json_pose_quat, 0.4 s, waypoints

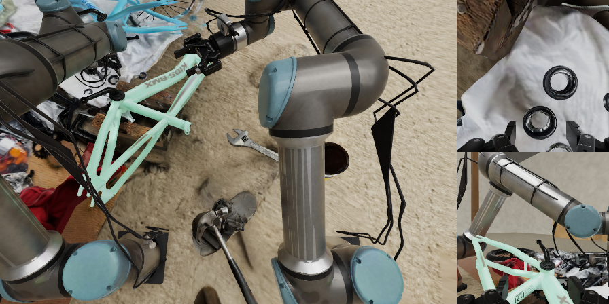R 559 167 219, -54 84 0, 84 54 -1, 76. L 662 504 33, 1 0 -100, -31 95 0, 65. Camera 86 7 762, 33 2 -94, 2 -100 -1
{"right": {"position": [0.559, 0.167, 0.219], "rotation": [0.621, -0.342, -0.620, -0.337], "gripper": 0.076}, "left": {"position": [0.662, 0.504, 0.033], "rotation": [0.003, -0.156, 0.988, 0.000], "gripper": 0.065}}

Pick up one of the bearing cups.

{"right": {"gripper": 0.075}, "left": {"position": [0.661, 0.504, 0.014], "rotation": [0.002, -0.155, 0.988, 0.000]}}
